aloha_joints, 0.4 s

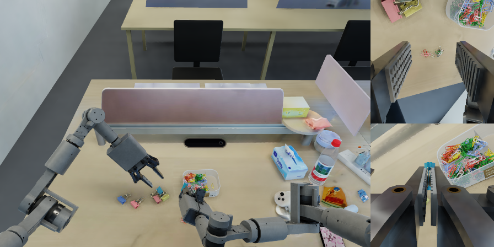R joints -41 98 26 -108 -16 103 110, 463 -15 138, 85 15 -50, -13 -87 -48, 3. L joints 22 92 -82 -57 -64 99 -63, 518 103 133, -16 -60 -79, 37 -77 52, 42. Camera -91 15 918, 76 -2 -65, -2 -100 1
[0.392, 1.601, -1.432, -0.992, -1.114, 1.733, -1.091, 0.52, -0.722, 1.714, 0.453, -1.892, -0.278, 1.793, 1.914, 0.04]

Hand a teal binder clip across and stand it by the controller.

[0.452, 1.525, -1.194, -1.172, -0.984, 1.796, -0.593, 0.53, -0.675, 1.400, 0.761, -1.934, 0.351, 1.783, 1.629, 0.01]
